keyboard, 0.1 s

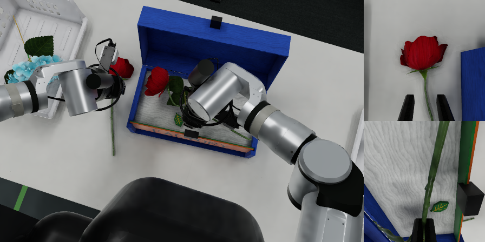R 31 933 220, -17 98 6, -35 -1 -93, 4. L -218 981 309, 8 94 34, 97 0 -24, 31. Camera 1071, 0 98 19, 100 0 0

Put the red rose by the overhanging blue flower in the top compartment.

R> f2 x4 L> x1
